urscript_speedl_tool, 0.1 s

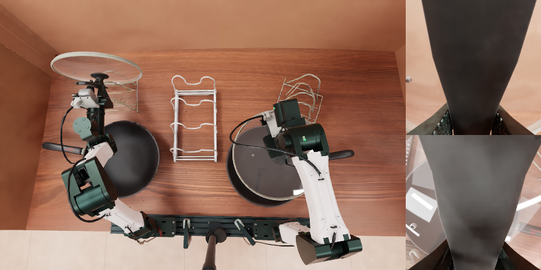R 201 777 142, 3 99 14, 94 -7 34, 34. L -420 790 370, -2 -11 99, 100 -3 2, 34. Camera 1019, -5 98 22, 100 5 0

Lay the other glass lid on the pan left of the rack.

speedl(in_tool([-0.017, -0.021, 0.055, 0.10, -0.13, 0.02]), a=5) # right
rq_move(255) # right
speedl(in_tool([0.000, 0.000, 0.000, 0.00, 0.00, 0.00]), a=5) # left
rq_move(255) # left
